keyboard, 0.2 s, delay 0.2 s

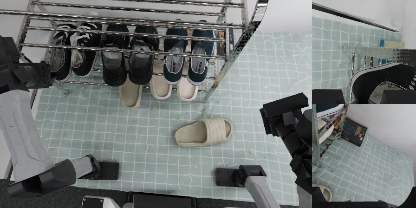R 379 633 162, 6 59 81, 89 -40 22, 49. L -339 626 297, -23 86 45, -1 -47 88, 15. Camera 915, 0 96 30, 100 0 0

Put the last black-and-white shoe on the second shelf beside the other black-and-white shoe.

L> d13 r4 s13 k1 e1 l3 z17
